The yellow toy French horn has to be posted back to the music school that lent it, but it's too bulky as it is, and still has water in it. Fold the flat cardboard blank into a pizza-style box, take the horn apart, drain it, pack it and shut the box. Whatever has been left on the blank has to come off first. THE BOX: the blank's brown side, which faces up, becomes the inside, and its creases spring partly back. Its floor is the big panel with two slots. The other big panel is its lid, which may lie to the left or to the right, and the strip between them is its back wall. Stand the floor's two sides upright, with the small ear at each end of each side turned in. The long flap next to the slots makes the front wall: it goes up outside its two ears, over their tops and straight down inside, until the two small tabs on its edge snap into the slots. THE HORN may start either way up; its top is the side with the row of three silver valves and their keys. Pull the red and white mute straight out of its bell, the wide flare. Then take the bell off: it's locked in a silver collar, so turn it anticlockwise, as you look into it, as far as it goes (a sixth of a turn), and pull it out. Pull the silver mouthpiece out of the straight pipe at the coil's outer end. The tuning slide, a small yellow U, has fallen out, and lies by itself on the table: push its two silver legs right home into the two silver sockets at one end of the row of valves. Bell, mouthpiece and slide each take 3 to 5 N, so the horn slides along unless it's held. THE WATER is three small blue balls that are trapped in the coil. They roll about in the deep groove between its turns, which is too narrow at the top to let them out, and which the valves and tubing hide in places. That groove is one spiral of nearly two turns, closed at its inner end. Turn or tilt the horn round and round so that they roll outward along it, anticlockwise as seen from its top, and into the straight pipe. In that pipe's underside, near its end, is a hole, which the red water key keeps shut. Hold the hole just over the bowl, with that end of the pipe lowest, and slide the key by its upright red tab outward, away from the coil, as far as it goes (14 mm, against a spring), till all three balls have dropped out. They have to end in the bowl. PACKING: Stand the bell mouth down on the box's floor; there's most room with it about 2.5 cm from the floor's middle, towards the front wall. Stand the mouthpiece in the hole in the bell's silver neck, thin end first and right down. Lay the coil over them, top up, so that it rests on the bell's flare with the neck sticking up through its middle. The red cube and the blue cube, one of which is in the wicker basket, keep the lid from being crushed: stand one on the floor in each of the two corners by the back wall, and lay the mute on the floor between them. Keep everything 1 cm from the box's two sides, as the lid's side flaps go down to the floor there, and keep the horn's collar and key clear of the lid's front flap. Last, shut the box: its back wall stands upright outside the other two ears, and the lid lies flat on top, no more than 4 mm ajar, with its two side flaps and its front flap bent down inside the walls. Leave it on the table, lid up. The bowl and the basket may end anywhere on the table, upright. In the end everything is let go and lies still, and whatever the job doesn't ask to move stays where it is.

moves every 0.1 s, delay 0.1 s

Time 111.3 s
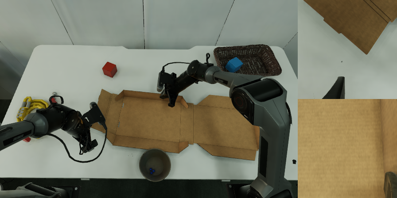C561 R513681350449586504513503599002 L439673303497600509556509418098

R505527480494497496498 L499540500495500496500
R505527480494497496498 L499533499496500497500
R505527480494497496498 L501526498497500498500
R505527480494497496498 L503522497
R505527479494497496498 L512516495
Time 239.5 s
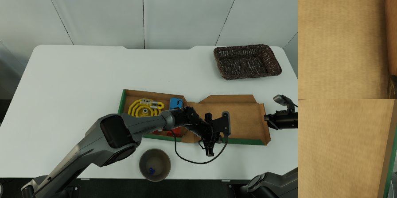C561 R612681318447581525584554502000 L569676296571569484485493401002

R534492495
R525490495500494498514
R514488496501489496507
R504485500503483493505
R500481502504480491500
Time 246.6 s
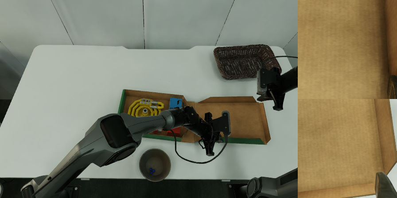C561 R607655334484598512524492597018 L570676297571568485485493401002

R515507488495522510495
R515508489496522510494
R516508489496523511500
R515510489496523511500
R514511489495522512500
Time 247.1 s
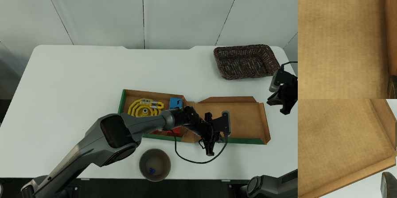C561 R615656328477596513553501585009 L570676297571568485485493401002

R512513490495522512491
R510515490495521512491
R507517492495521512500
R505519492495521513500
R502522492494521514500
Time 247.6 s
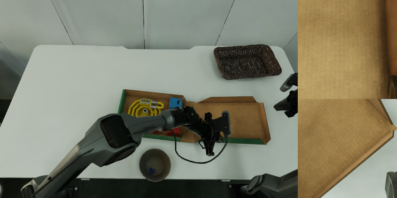C561 R622660324469594516575514565000 L570676297571568485485493401002

R499524491494521515500
R498526491493521515500
R497526491493521515500
R498527492493521515500
R498527492493521514500
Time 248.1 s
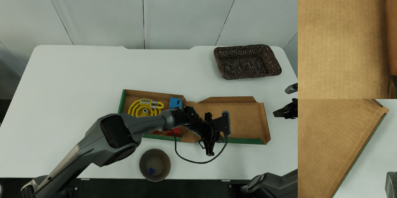C561 R624667321459589518586532539000 L570676297571568485485493401002

R498527492494521514500
R499526493494521513500
R498525494494520512500
R496524495494519511500
R485520499496513508500
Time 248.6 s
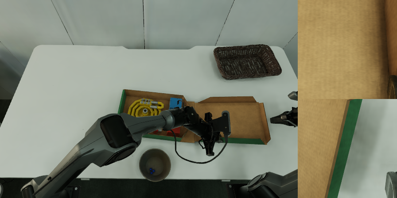C561 R624676317450584523587548512000 L570676297571568485485493401002

R475516502498508505500
R467513504499504503500
R464510506
R475505506
R487503505
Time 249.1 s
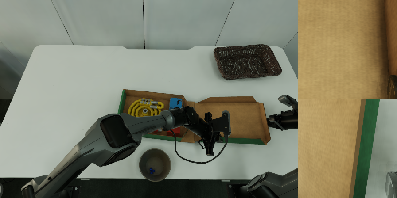C561 R616680316447581524584554502000 L570676297571568485485493401002

R495502503
R498503502
R497503501 L500500500500500500528
R497503501 L500500500500500500528
R498502501 L499500500500500500519
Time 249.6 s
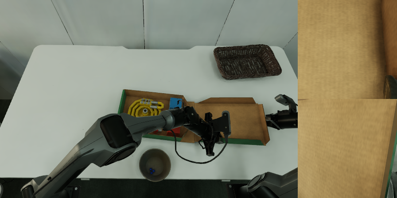C561 R613681317448581525584554502000 L570675296571568484485493401018

R498501501 L499503503
R497500500 L499504504
R497500500 L498504503
R498500500 L498504503
R498500500 L499504503
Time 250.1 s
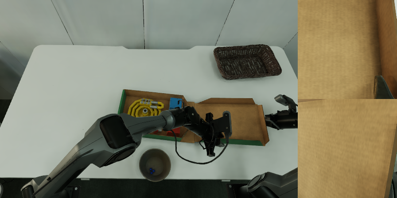C561 R613681318448582526585553502000 L570675296572568484485493401028

R498500500 L499503503
R498500500 L498503503
R498500500 L499503503
R498500500 L493489503
L486476503
L481464504
L485467503
R495485499499501499500 L479474504499499501500
R491471500499503496500 L470482506497497503500
